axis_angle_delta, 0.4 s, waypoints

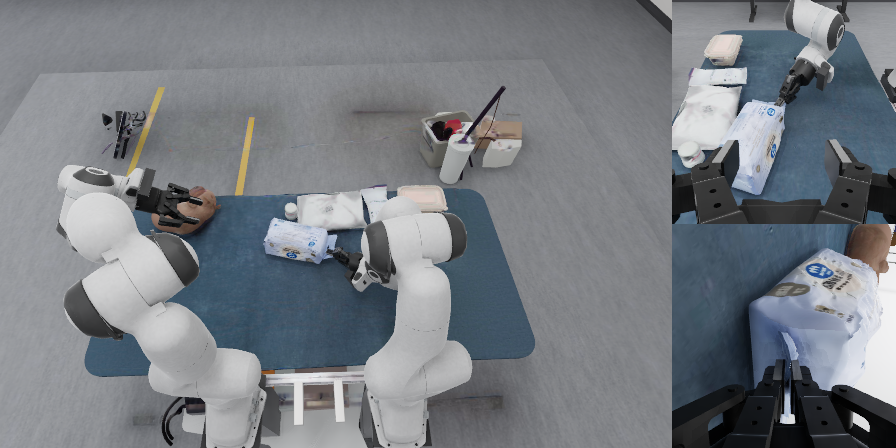R 477 -48 58, 53 76 -37, 8 39 92, 4. L 449 354 369, 4 -87 -50, -100 -4 0, 59. Camera -199 -46 1258, 56 -1 -83, -1 -100 1

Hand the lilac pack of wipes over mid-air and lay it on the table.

right position: 0.0 0.2 -0.3; rotation: -0.75 0.61 0.26 1.4; gripper: 0.0
left position: -0.1 -0.1 -0.1; gripper: 5.9
